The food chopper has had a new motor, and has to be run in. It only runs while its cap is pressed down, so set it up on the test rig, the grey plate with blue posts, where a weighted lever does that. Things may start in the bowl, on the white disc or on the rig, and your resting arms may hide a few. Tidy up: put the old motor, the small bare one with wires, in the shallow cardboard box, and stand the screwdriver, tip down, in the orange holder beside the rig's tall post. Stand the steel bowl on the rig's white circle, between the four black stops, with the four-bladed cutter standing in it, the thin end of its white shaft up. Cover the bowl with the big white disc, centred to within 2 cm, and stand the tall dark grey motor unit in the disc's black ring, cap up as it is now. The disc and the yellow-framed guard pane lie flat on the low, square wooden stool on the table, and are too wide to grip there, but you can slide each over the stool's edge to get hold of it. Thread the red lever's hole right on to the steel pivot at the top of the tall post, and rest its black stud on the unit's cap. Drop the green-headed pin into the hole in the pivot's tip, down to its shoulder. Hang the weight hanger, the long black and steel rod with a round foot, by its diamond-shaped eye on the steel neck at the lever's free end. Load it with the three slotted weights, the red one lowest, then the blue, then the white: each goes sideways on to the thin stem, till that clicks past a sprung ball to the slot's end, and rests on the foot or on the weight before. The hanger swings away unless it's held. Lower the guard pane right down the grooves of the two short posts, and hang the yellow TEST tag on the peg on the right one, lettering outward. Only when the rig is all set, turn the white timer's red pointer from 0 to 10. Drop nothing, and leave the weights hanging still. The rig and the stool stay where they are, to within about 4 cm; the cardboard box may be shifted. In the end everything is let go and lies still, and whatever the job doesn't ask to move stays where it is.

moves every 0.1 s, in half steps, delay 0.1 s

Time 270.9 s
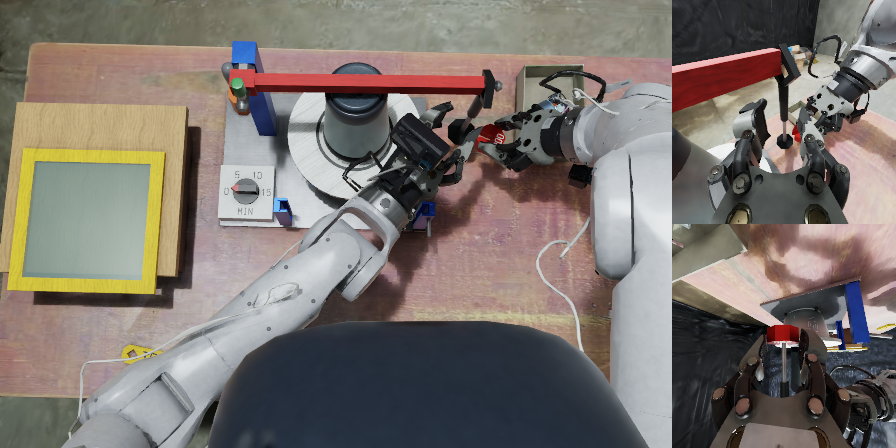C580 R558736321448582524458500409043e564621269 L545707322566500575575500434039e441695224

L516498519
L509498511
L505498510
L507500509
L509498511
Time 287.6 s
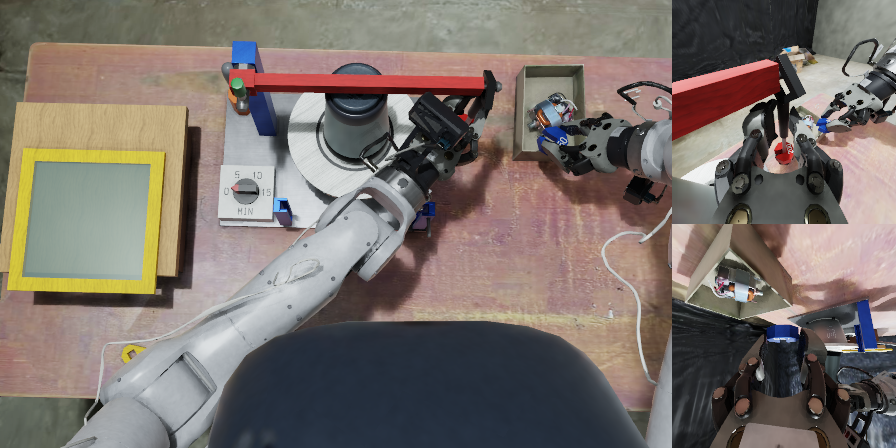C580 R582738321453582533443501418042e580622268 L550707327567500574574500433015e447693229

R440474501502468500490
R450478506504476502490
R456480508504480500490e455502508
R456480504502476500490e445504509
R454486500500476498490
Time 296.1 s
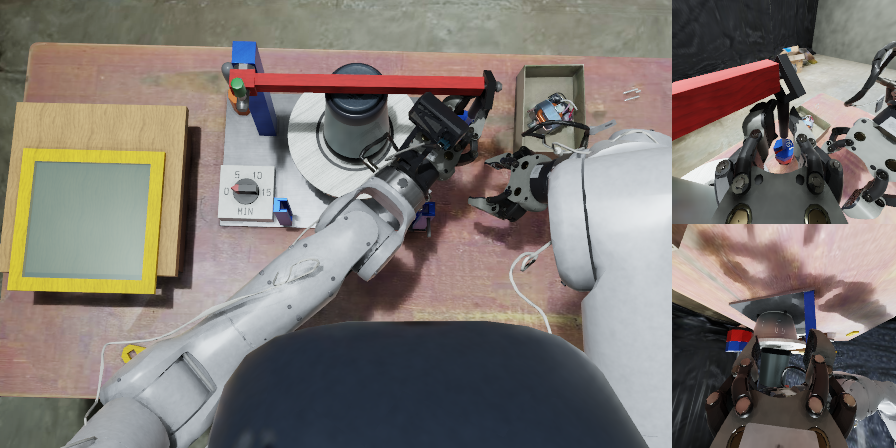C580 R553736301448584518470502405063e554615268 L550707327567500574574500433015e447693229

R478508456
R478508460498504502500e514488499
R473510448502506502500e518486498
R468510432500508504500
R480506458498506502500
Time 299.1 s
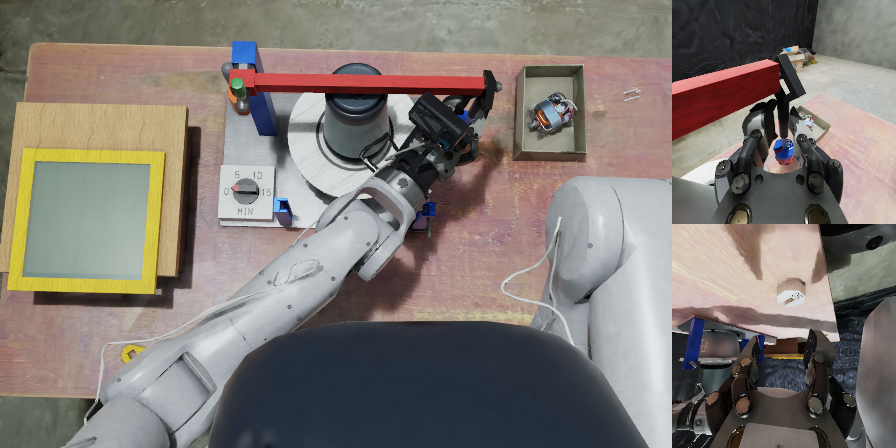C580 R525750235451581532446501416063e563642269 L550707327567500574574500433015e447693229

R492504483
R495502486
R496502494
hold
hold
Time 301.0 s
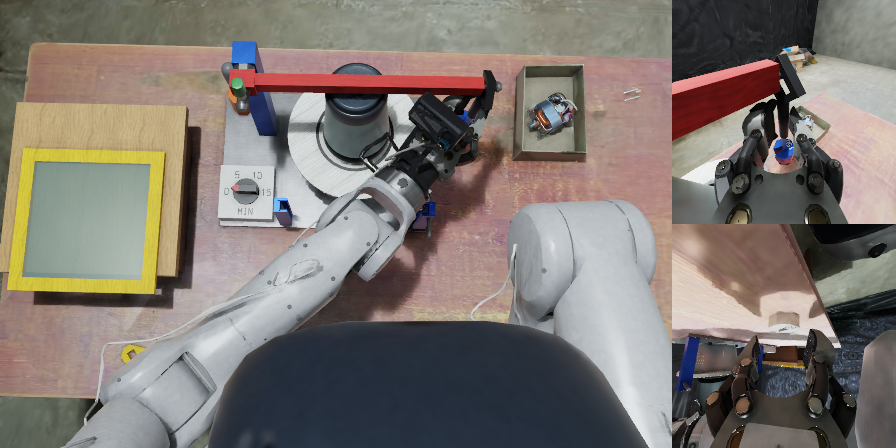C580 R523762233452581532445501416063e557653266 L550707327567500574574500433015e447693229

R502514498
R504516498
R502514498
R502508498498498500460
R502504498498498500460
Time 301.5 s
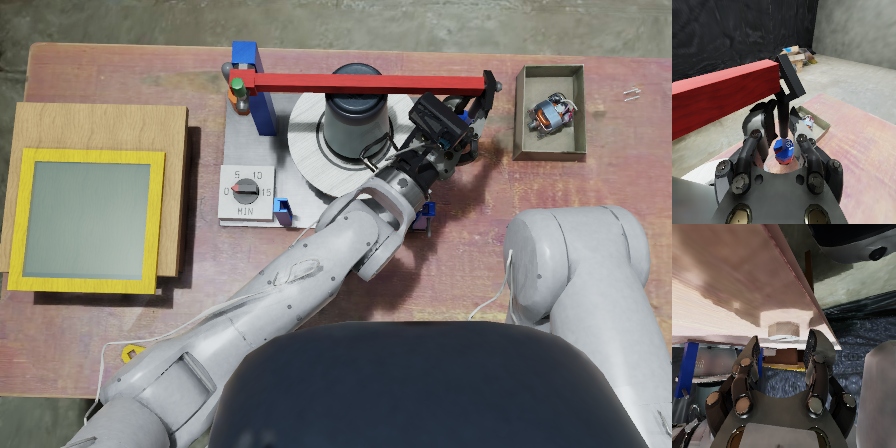C580 R523765232452581532445500416056e557655266 L550707327567500574574500433015e447693229

R504502502500498500460
R504502502500500500460
R502502502500500498460
R502500502500500498460
R504500502
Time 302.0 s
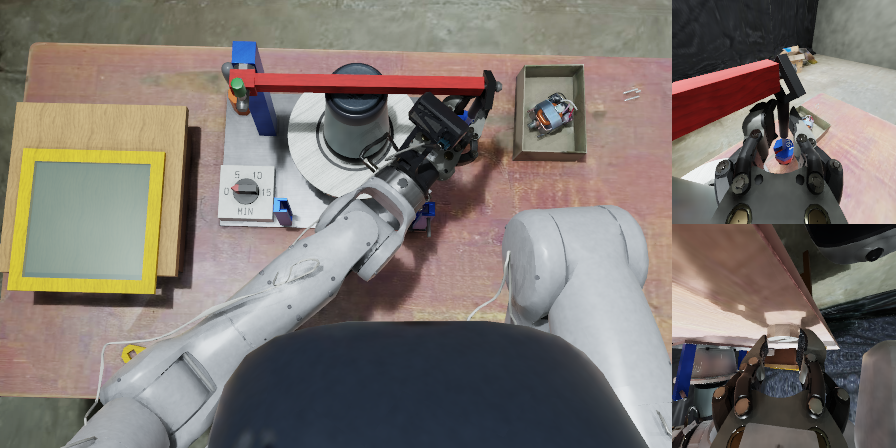C580 R523765232451581531446500416040e557655266 L550707327567500574574500433015e447693229

R504502502
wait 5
R504464506502500500490
R507428509
R511432531505496508490
R519454555509492513490
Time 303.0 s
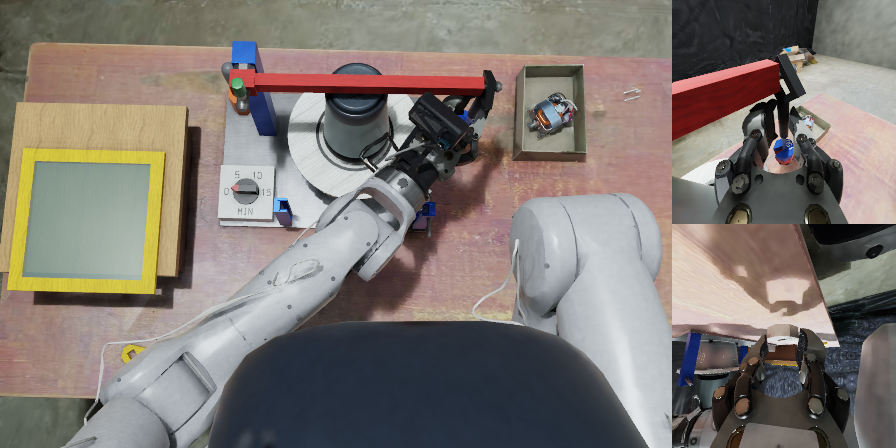C580 R524757234450581531447500415040e557649267 L550707327567500574574500433015e447693229

R532468566513492511490
R520480540508496505490
R520484542506496503490
R521478554507492507490e525462506
R530476572511490507490e529458506
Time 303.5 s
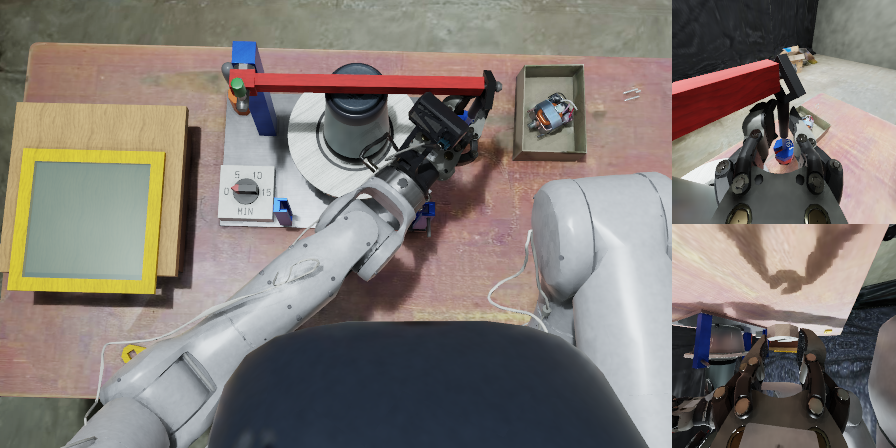C580 R529750245442575533452502412040e559639269 L550707327567500574574500433015e447693229

R522484548506498505490
R522484546506496503490
R521476552504490506490
R530474570506488503490
R518482545504492502490
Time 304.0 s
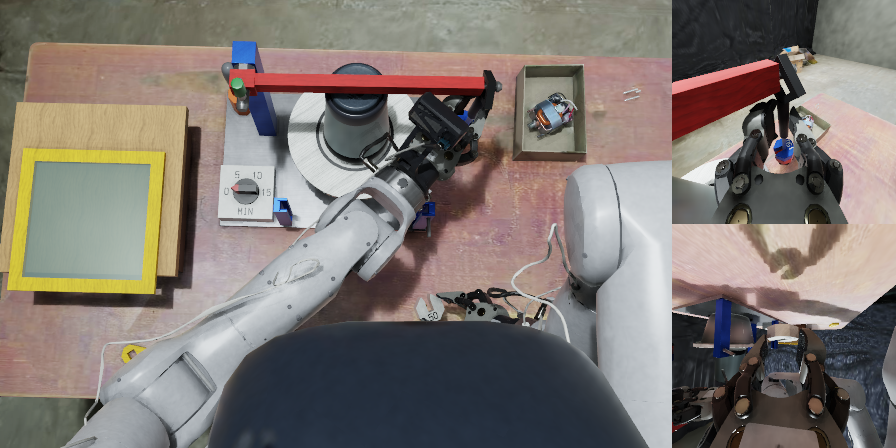C580 R536746259437571532458503409040e563630270 L550707327567500574574500433015e447693229

R518484545504494500490
R520480550500490500490
R530476570504488500490
R518482547504492500490
R518482545504492500490
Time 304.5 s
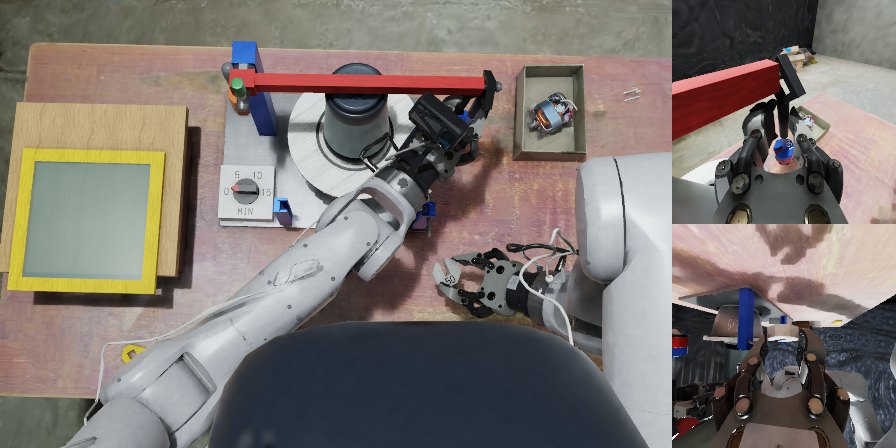C580 R542742272435570528465505406040e561623270 L550707327567500574574500433015e447693229

R520478550500488502490
R530476568504488500490e484488497
R518482545504492500490e480498500
R516484541502490498490
R520480550500488498490
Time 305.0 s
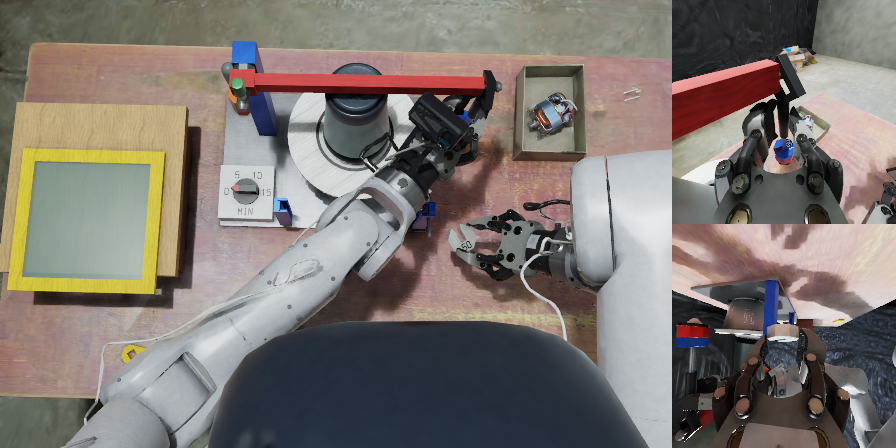C580 R547737283433570523473505404040e559620269 L550707327567500574574500433015e447693229

R528476568502488498490
R518484543502492498490
R520482542501492494490e484502499
R524480550497488490490e478502500
R526478564497484488490
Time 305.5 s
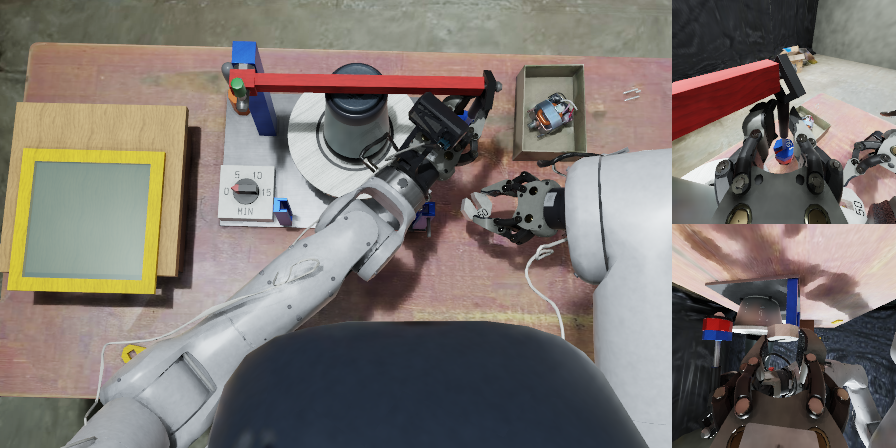C580 R553733296434573516481505402040e558619269 L550707327567500574574500433015e447693229

R515486539499490494490
R515486539499490492490
R520486542495488488490
R519482553499488488490e486516501
R513488539497490490490e484520501
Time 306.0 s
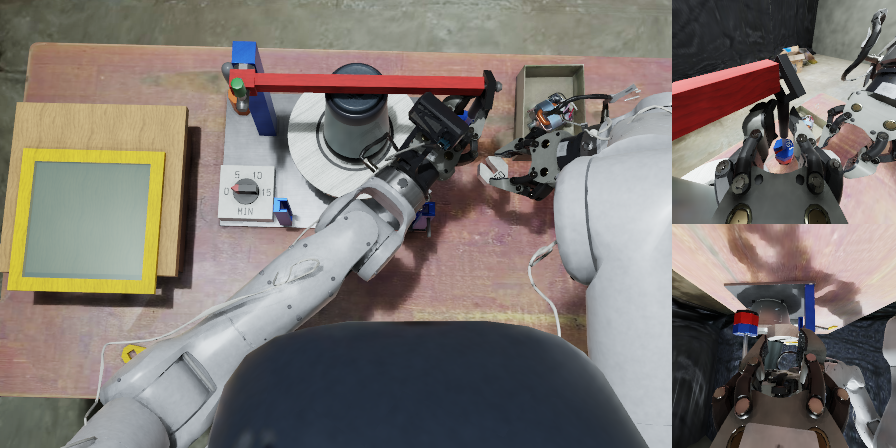C580 R558729308440580508492503400040e557620269 L550707327567500574574500433015e447693229

R508494521497492494490
R495498516
R489500515
R485500515
R487500513
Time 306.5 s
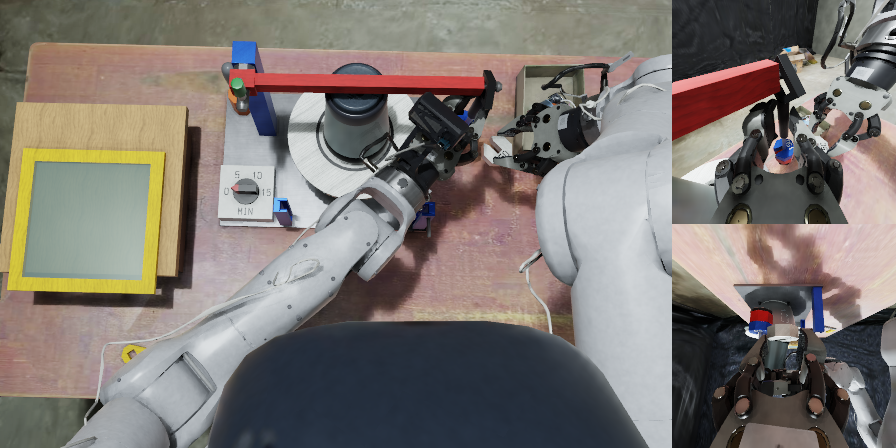C580 R559727315443582505496503400040e555623269 L550707327567500574574500433015e447693229

R487500511e486512499
R489500509500498500490e484512499
R491500507
R489498509
R493500507
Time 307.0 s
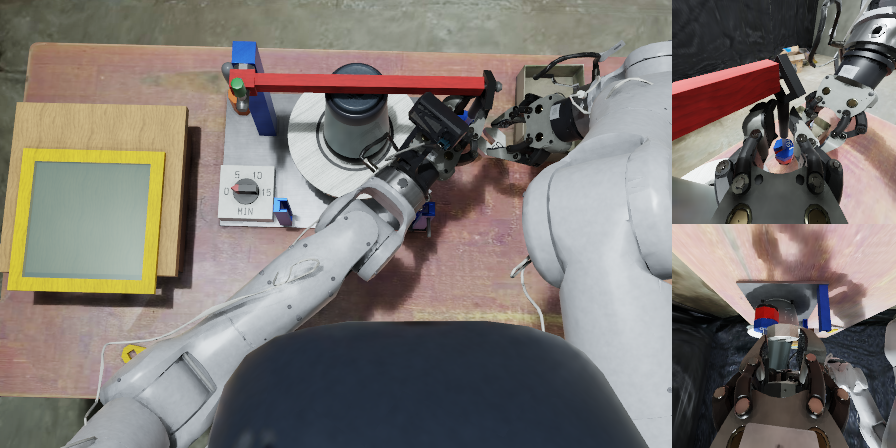C580 R557727318443582504497503400040e553625269 L550707327567500574574500433015e447693229

hold
hold
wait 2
R494500503498502500490
R491500507
R489500509
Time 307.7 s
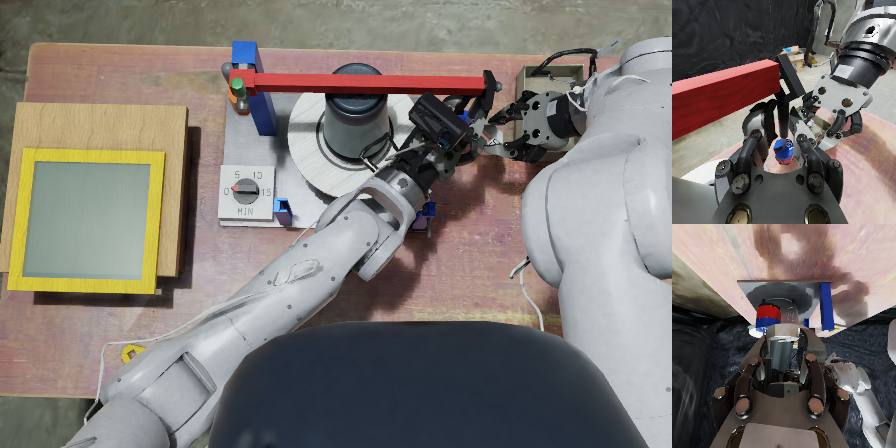C580 R556727319443582504496502400040e553625269 L550707327567500574574500433015e447693229

R489500509500500498490
R489500509
R489500509
R489500509
R487500509
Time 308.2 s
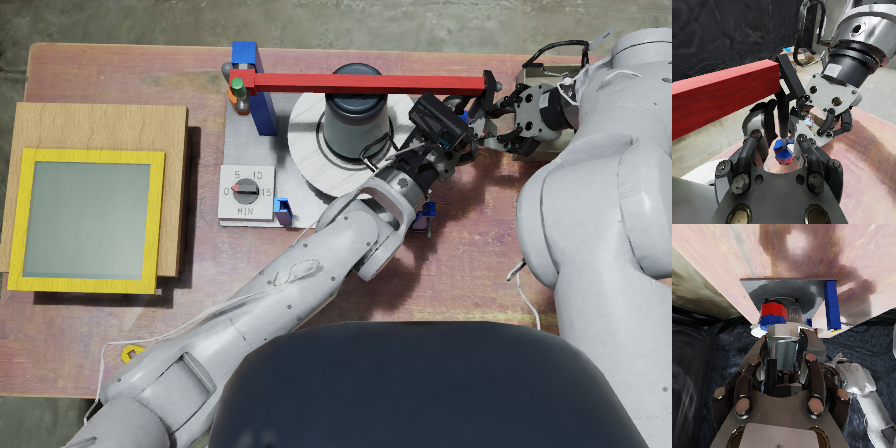C580 R554727321444583504495502400040e552626269 L550707327567500574574500433015e447693229

R487500509
R487502509
R487502511
R487500511
R487498513
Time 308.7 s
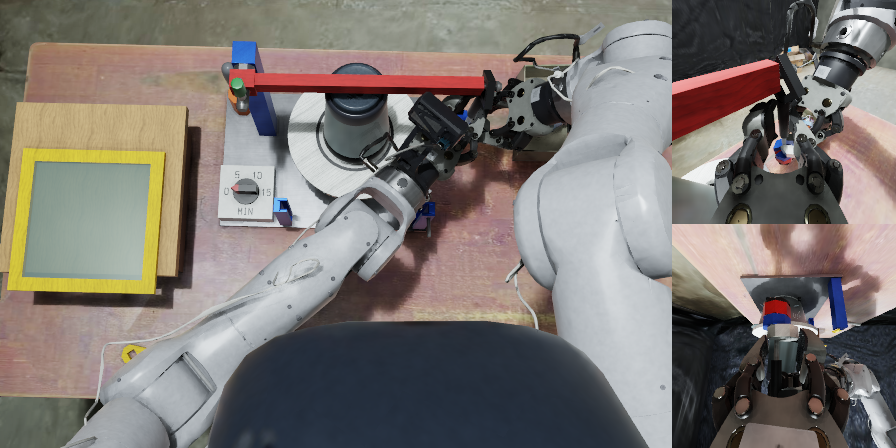C580 R551727323444583504495501400040e552627269 L550707327567500574574500433015e447693229

R489498513
R487496513
R487498513
R489504511
R493506507
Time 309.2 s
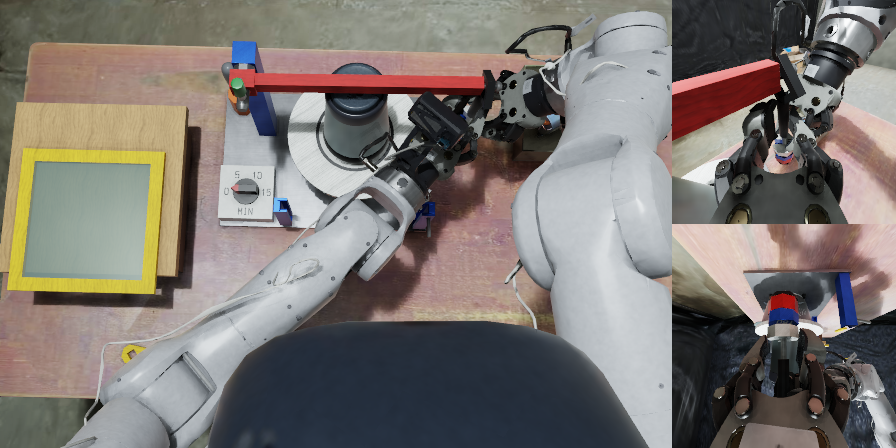C580 R549727326445583504496502400040e552628269 L550707327567500574574500433015e447693229

R495502506
R494498504
R494498504
R496498504
R496496504
R496498504
R496498504
R496498504
R496496504500500502514
R496496504500500502513
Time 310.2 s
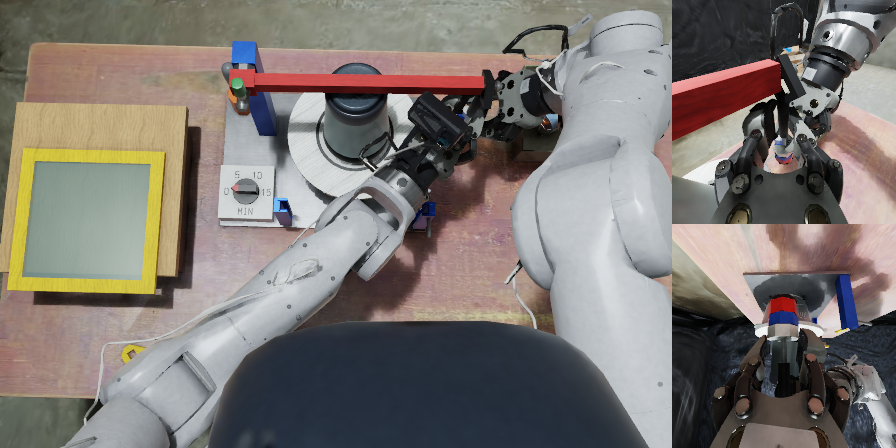C580 R549728326445583503496501400041e552629269 L549707328567500575575500433015e447693229

R496498504502500502511
hold
hold
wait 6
R528500498
R550500496
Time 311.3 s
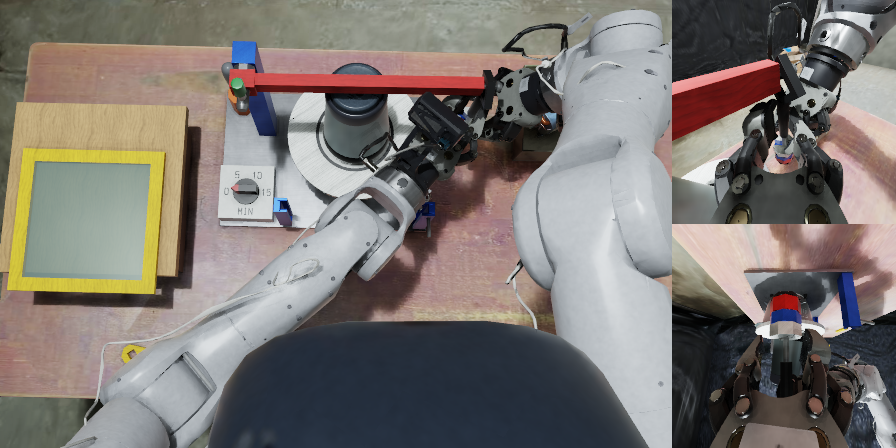C580 R549728327444583504496502400052e553629269 L550707327567500574574500433015e447693229

R556500495
R532500497
R526500500
R526500498
R530500497e504516500
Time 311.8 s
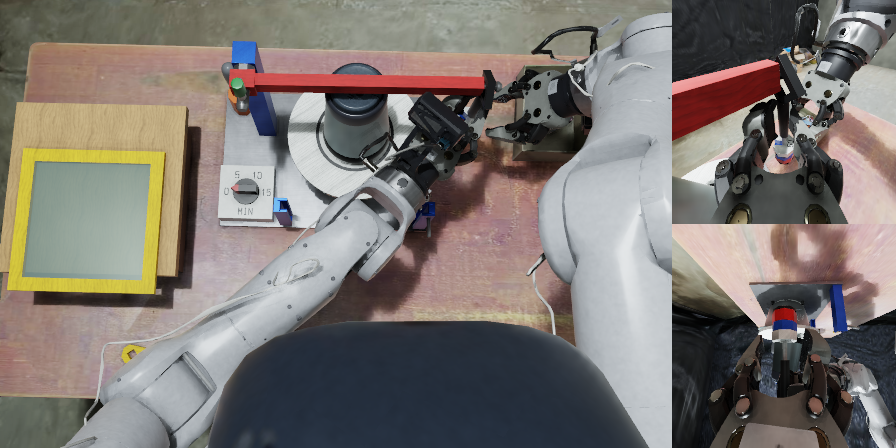C580 R558728326444583504495502400052e558630270 L550707327567500574574500433015e447693229

R524500498e498516500
R520504496
R512502499
R514502499
R514500499
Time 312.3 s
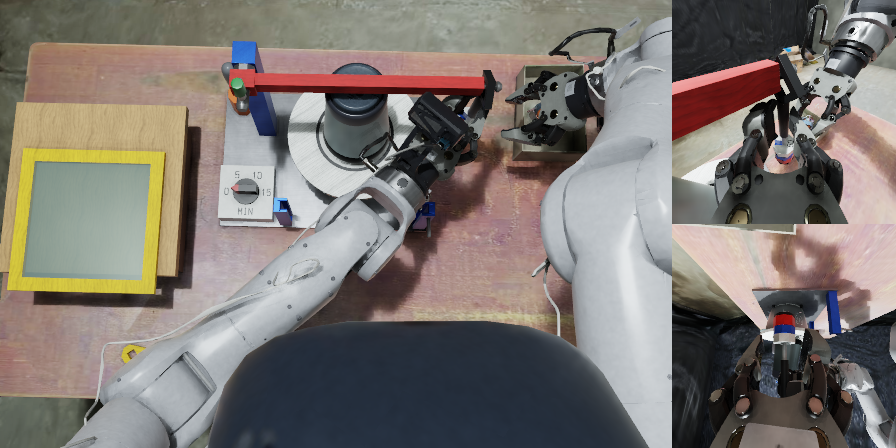C580 R563728326444583504495502400052e560632270 L550707327567500574574500433015e447693229

R516500499
R512500499
R506500499e494510499
Re492508499
L500500500500500500522
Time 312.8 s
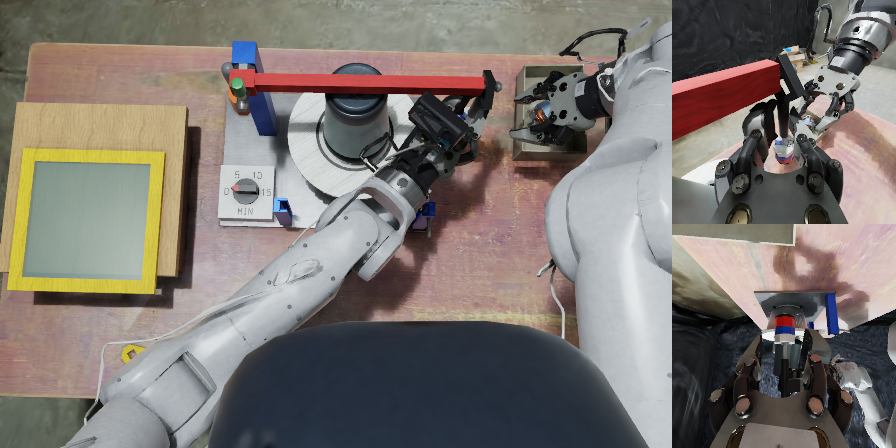C580 R566727325444583505495502400052e561633270 L550707327567500574574500433015e447693229

L500500500500500500522
L498502502500500500517
L496502502
L496504502
L496504502
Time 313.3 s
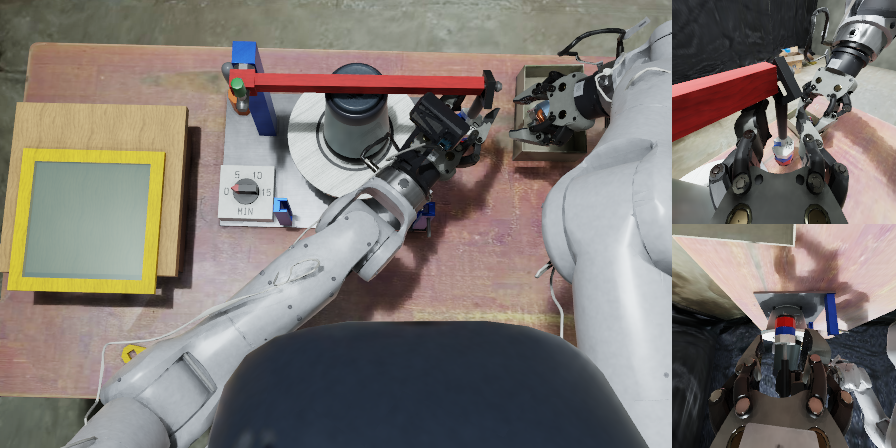C580 R566727325444583504495502400052e561634270 L550706327567499574574500433035e447693229

L496504502
L496504502
L496504502
L496504502
L496504502
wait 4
L480498478
L460498457
L460502453
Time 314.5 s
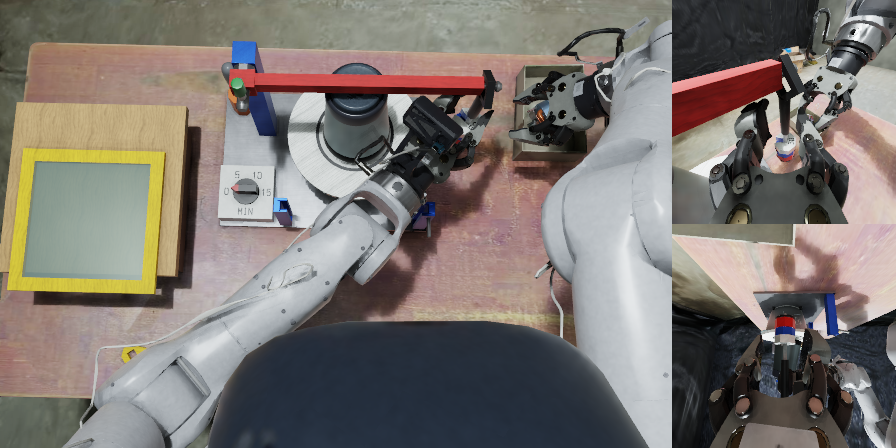C580 R566727325444583504495502400052e561634270 L547706325567499575575500433035e444694227

L456494458497498494495
L446486460495496486495
L440486461493494485500
L464492475497496492500
L464488479497496488500
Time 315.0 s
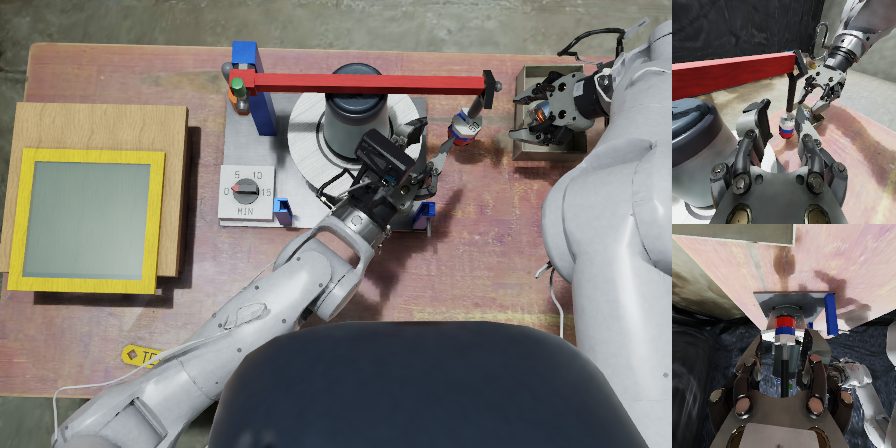C580 R566727325444583504495502400052e561634270 L534705315564497577576492436031e432696216

L448480474494494482500
L435482469492494481500
L458486477495496486500
L456488480495496486500e482498453
L445482473492494483500
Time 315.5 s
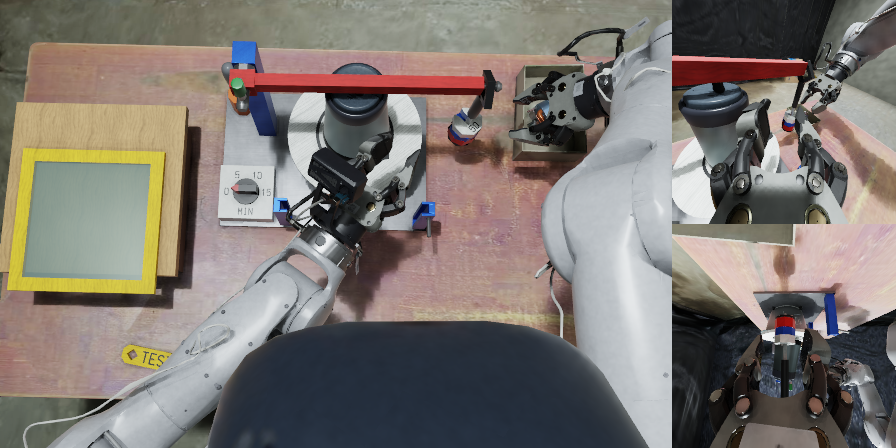C580 R566727325444583504495502400052e561634270 L522701310560492580577479440031e425696206

L433486472490492481500
L456488478495496486500
L454492478495496488500
L443488473494494482500
L435490469492492481500
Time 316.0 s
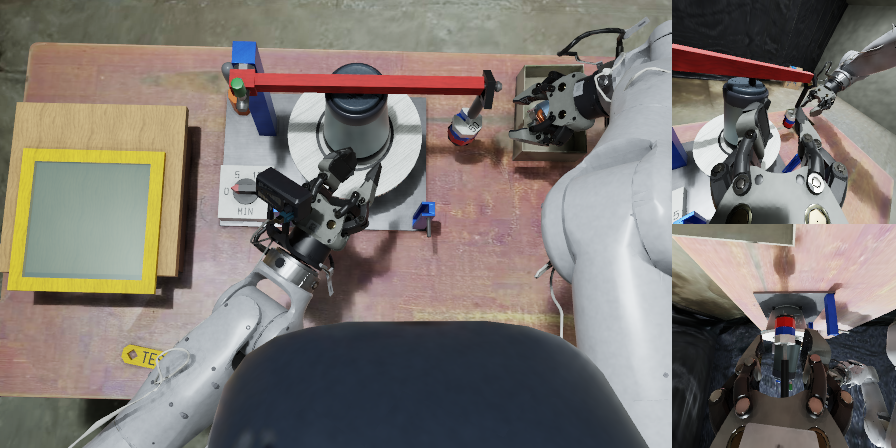C580 R566727325444583504495502400052e561634270 L508698304554489583576464446031e419694194

L456494478493494487500
L456496478495496486500
L443494473494494482500
L433498470492492483500e481474443
L456498478495496486500e490482459
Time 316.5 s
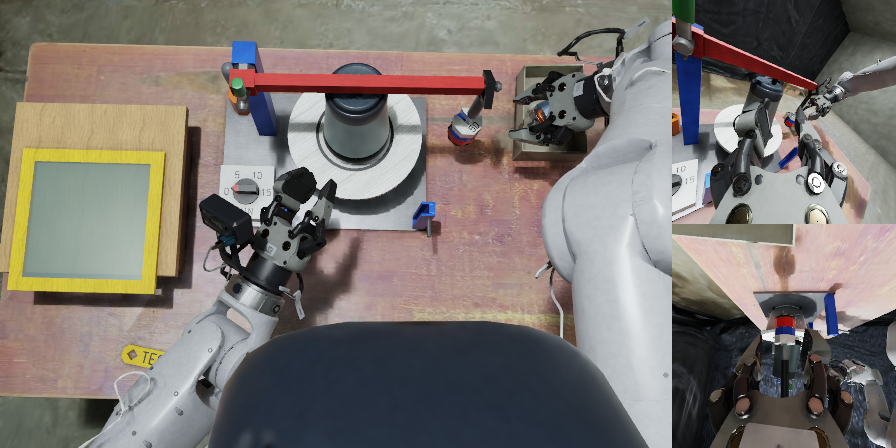C580 R566727325444583504495502400052e561634270 L493696297547486587572449453031e412689183

L454500478493494487500
L443496473492494483500
L435498469492494481500
L456500480495494488500
L456500478495494488500
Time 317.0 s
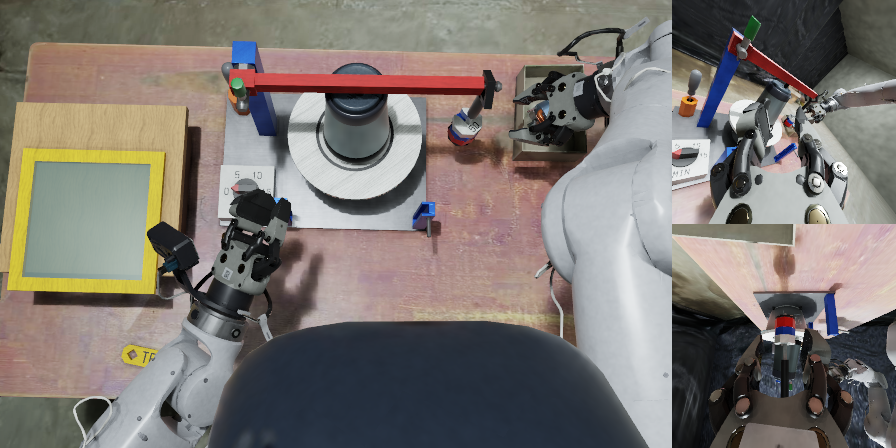C580 R566727325444583504495502400052e561634270 L479696291540485590566436460031e407682173

L443498473492494481500
L435502469490494481500
L456500478495496488500
L456500478495494488500e495474468
L443500473492494483500e495466464
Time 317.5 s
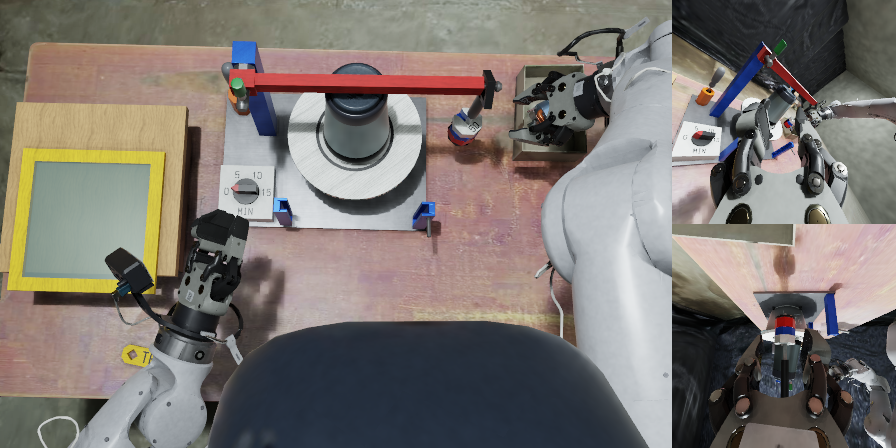C580 R566727325444583504495502400052e561634270 L466697285534485593558425467031e403674166

L433504470492492481500
L454502480495494488500
L458508479493496489500
L446510475492494481500
L437516471492492481500
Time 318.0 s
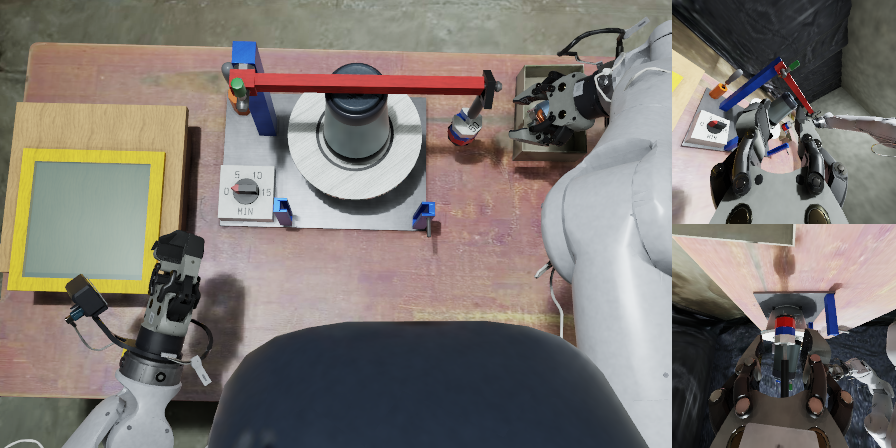C580 R566727325444583504495502400052e561634270 L452697279526486596547415475031e400666160

L458514479495496488500
L458520479493496491500
L446526475493494485500
L439534471493494485500e499480486
L460524481495496490500e501488490
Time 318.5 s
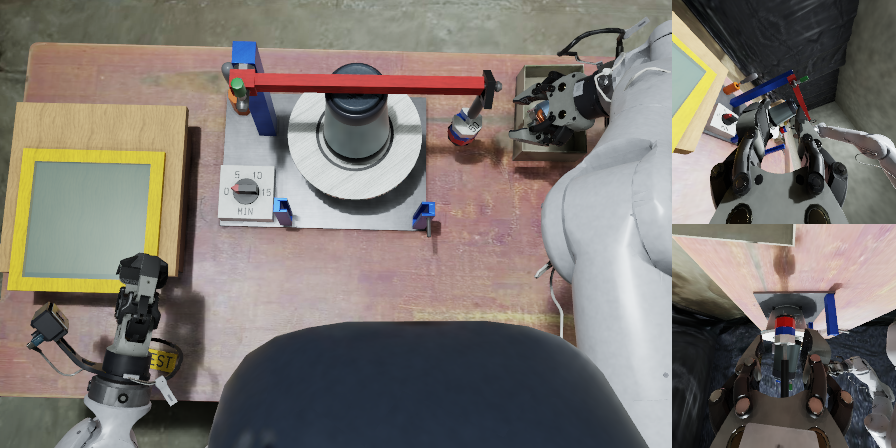C580 R566727325444583504495502400052e561634270 L438702273519488597535408482031e397660158

L462530483493496491500
L456538478493494485500
L448546474493494485500
L466532483495496490500
L471536484495498492500
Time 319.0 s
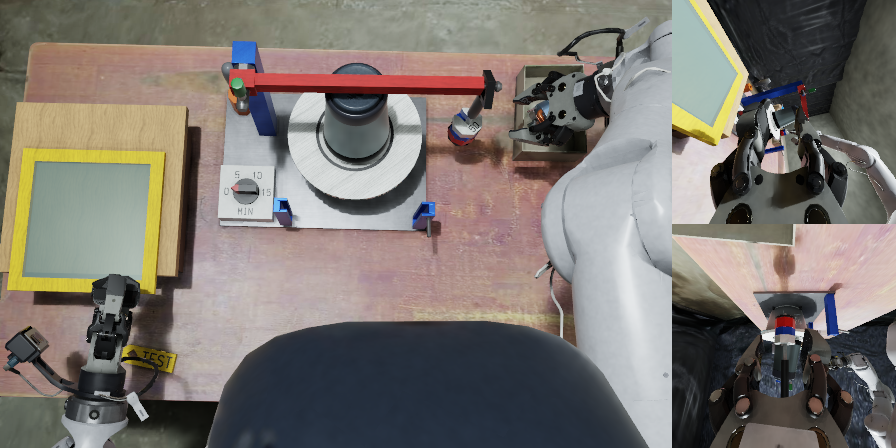C580 R566727325444583504495502400052e561634270 L426711268512491599524404488031e396658157

L464544481495498488500
L456556480493496489500
L473538488495498492500
L475538488495498492500
L467546485497496486500e505518508
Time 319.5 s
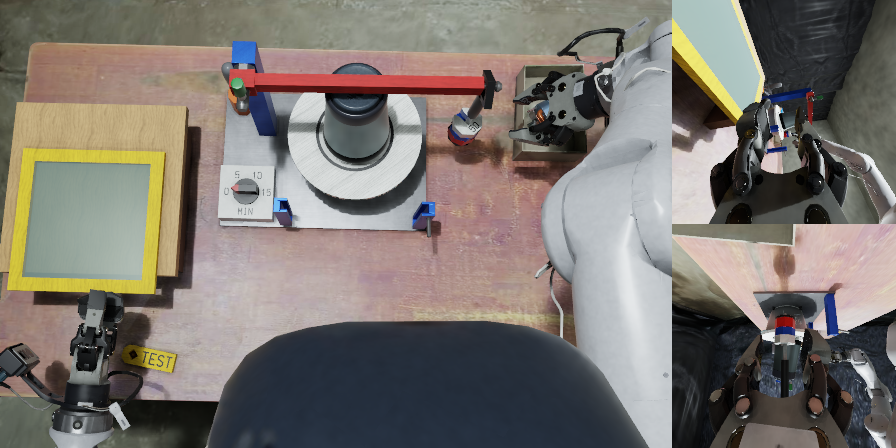C580 R566727325444583504495502400052e561634270 L417721264508495600515401493031e396660159

L462554481495496488500e560536471
L473540486495498492500
L465528489497492492500
L469526491497494494500
L477524492499496494500e549528490
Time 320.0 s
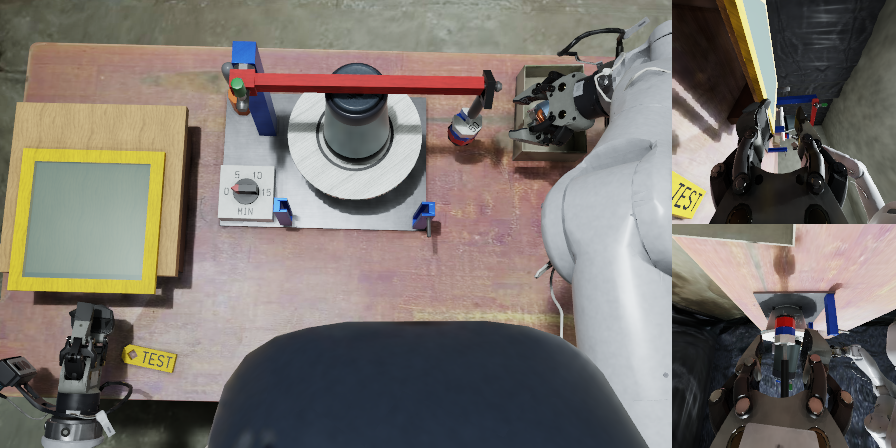C580 R566727325444583504495502400052e561634270 L409732260506498600506400498031e406666155

L481520494e540524495
L482516496500496496500
L486512497
L494510499500500498500
L494510499500498496500
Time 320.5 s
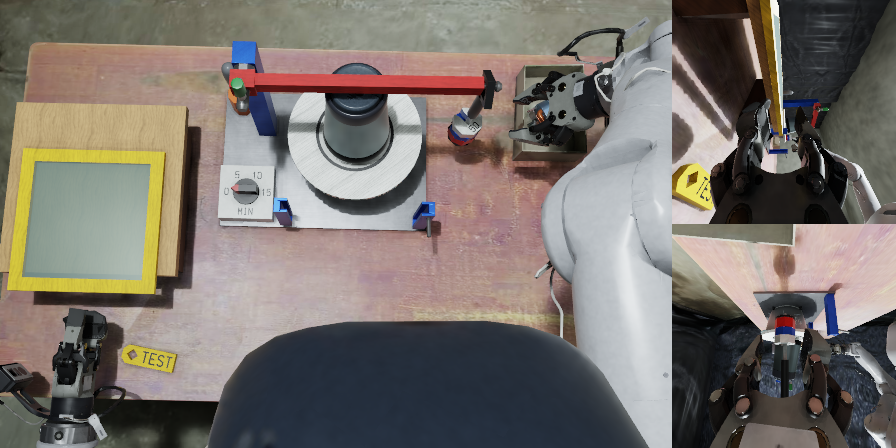C580 R566727325444583504495502400052e561634270 L405737258504499600502400499031e413671154

L494508499e524512498
L494508497e530514497
L490506497500498498500
L496504500
Le510504499
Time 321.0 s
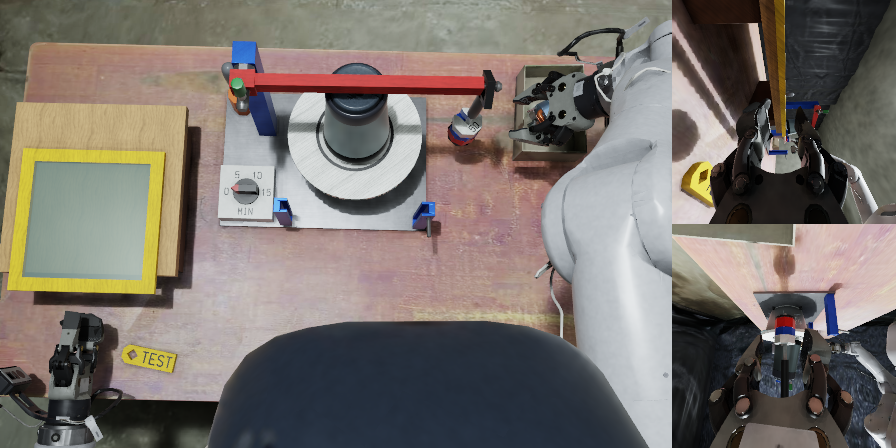C580 R566727325444583504495502400052e561634270 L403739257503500600500400500031e417673154

Le510504499
hold
hold
hold
L504500520
L503500536
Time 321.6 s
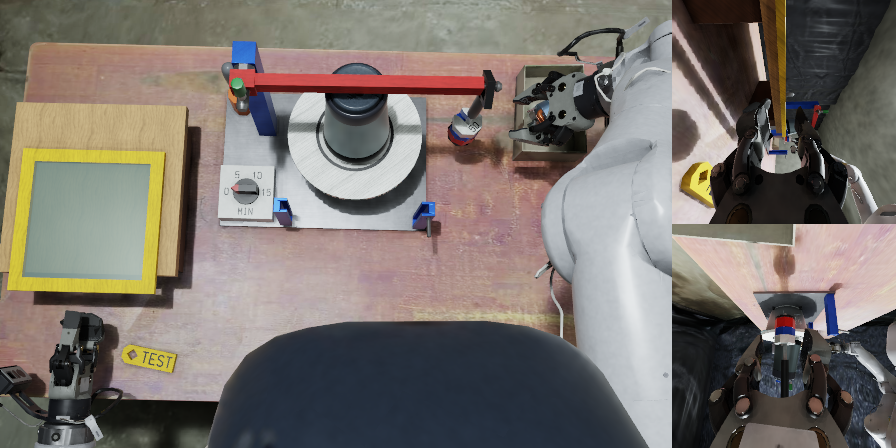C580 R566727325444583504495502400052e561634270 L403739258503500600500400500031e418674154

L499496540
L500494526e533520507
L500494520e539520505
L496494520
L500494522
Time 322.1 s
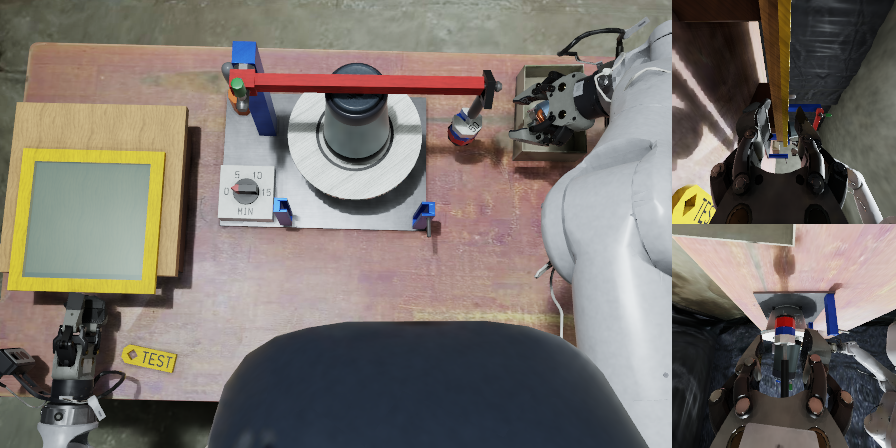C580 R566727325444583504495502400052e561634270 L403740265503500600500400500031e423678157

L501496514
L501496510e522512504
L501498512e529514506
L497496516
L499496516
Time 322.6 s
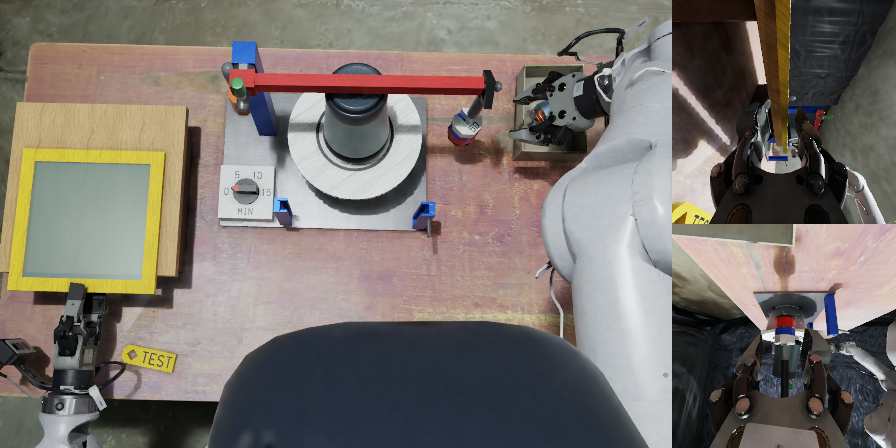C580 R566727325444583504495502400052e561634270 L403739268503500600500400500031e426681158

L501498512
L501498506500500500469
L500498502500500500469e514504501
L500498500500500500482e514504501
L500498500500498500491
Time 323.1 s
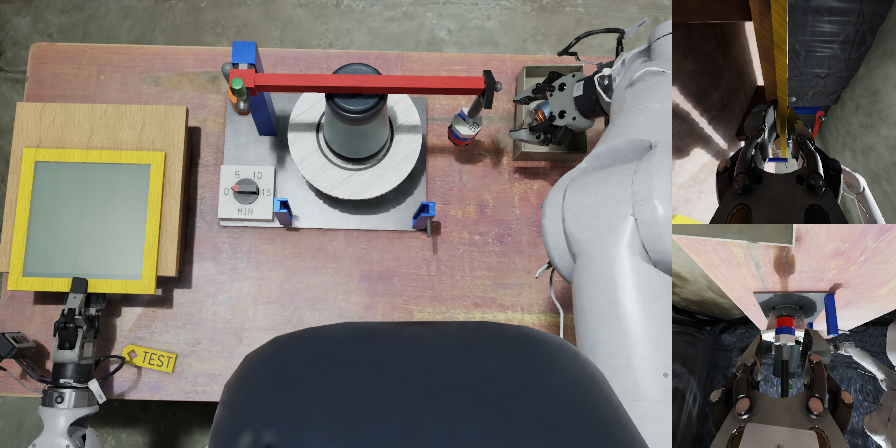C580 R566727325444583504495502400052e561634270 L403739270503500600500400500010e427682159

L500498500500500500490
L500498500502500500490
hold
hold
hold
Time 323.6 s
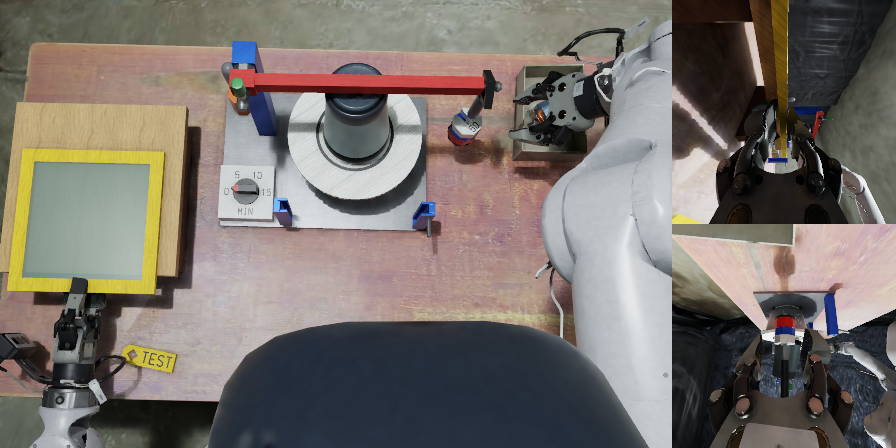C580 R566727325444583504495502400052e560634270 L403739270503500600500400500010e428682159

hold
R503506484492510499477 L506470503502504502490
R503512468486518499477 L514440505504510504490
R505514461484520499486 L516422505506512503490
R504514457480524500500 L529428506510518505490e501486484
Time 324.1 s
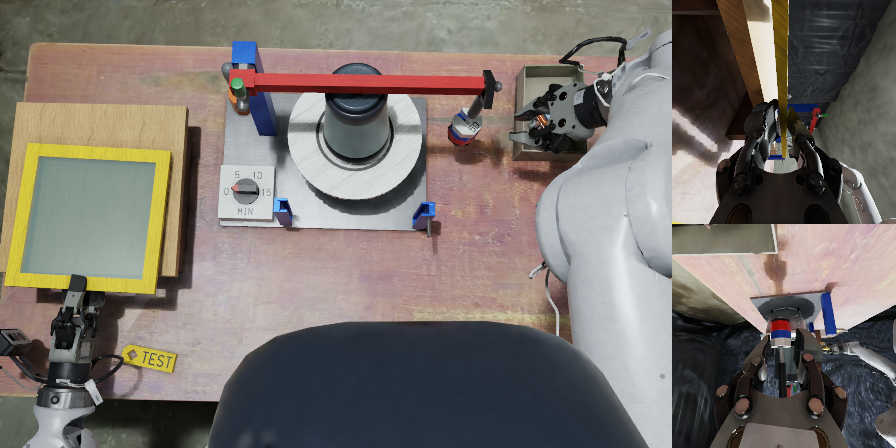C580 R566729321445583503487495401031e559632270 L405732270507498600501400498010e427680157

R504514453480526500500 L541436509515526509490e498496496
R503510464484520499500e504476500 L531452509513520507490
R503510464484520499500e512472501 L529450512512520505490
R503508462482524502500 L541442511515526507490
R505510463484520501500 L535452509513522507490e495504506
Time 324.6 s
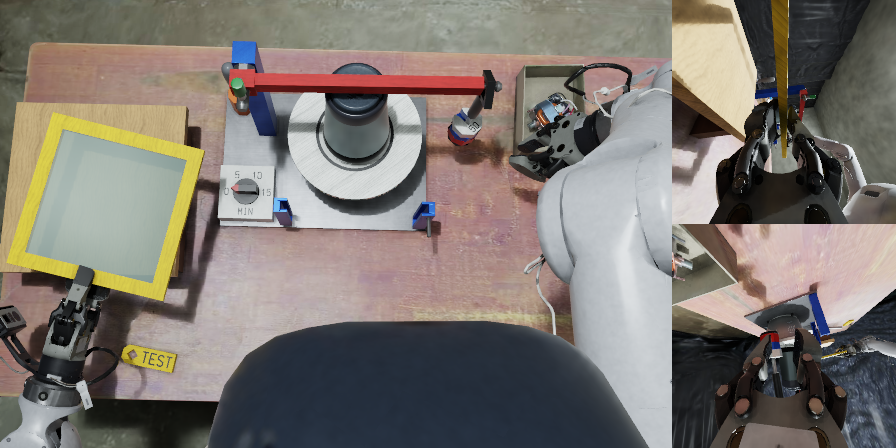C580 R567733311446584500468479408030e558629270 L415718272527489596505401488010e424677155

R505512461484520499500 L535452509512522505490e499506508
R504514455480524500500 L537442511515524507490
R507512461484520499500e516480501 L531448511513520507490
R507510465484520497500e542462500 L533450509512522505490
R503502468482526502500 L543444510515526507490e489510517
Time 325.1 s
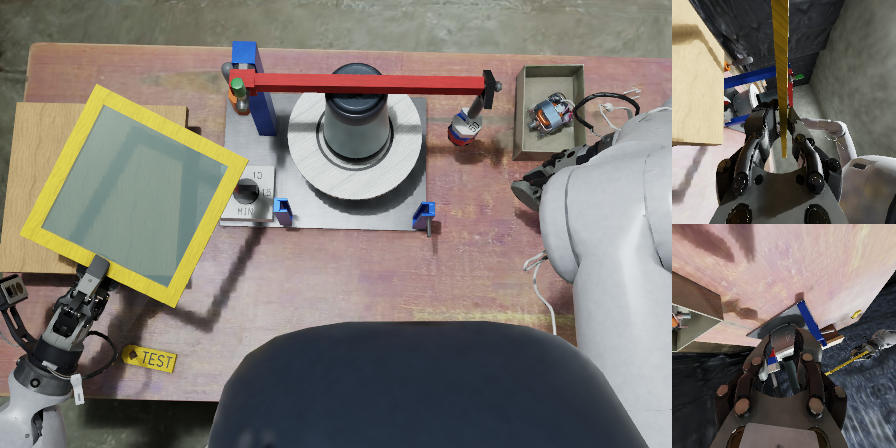C580 R569736300447585496451466420030e559626270 L424707274547482586506403477010e420678157

R500498474486522503500 L535450511513522507490e501514516
R500496478486524503500 L531450511512520505490
R504498472482526500500 L541444511515526507490
R500494478486522503500 L537452511513522507490
R500492480486522501500 L541458513513522509490e492516527
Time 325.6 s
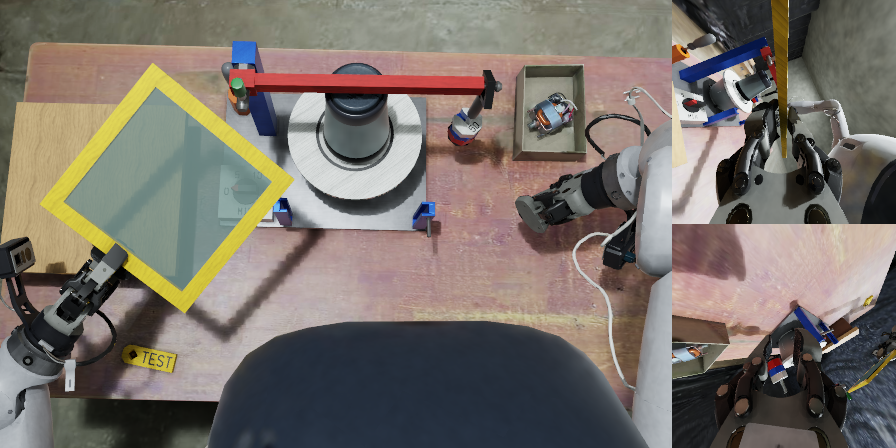C580 R570737293447585494436456437030e572617268 L434695276566477572506407465010e416680162

R504490478482526500500 L551456514513526511490e491520537
R502492482486520499500e535480489 L537460515513518507490
R503490484486520499500 L541468515511520511490
R503488484480528500500 L556470517511526515490
R507492483484518499500e523488490 L544472516511520511490
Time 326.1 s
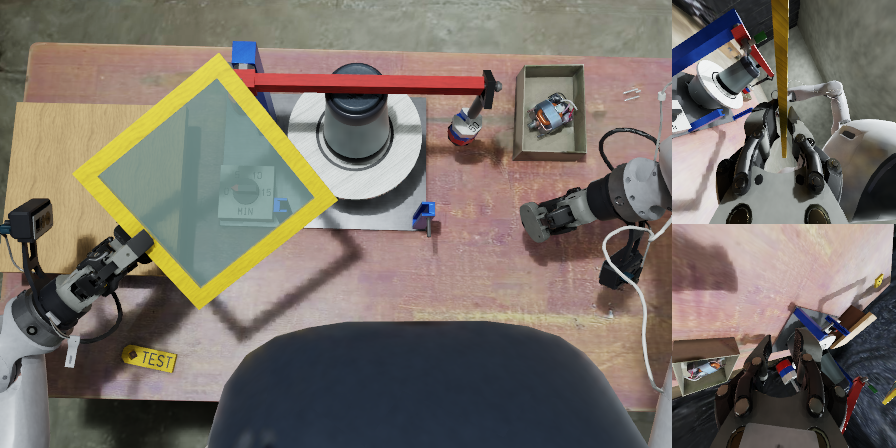C580 R571735288447584493424449459030e578613266 L445687279581479555507411456010e412683170

R505492486486516499500e535484487 L546478516511518513490
R503488488482526500500 L560480521511524517490
R501490490486520501500 L546478516511520513490
R503492490484520499500e543490482 L546480516511518515490
R507492485476528498500e558488477 L558486519512524523490
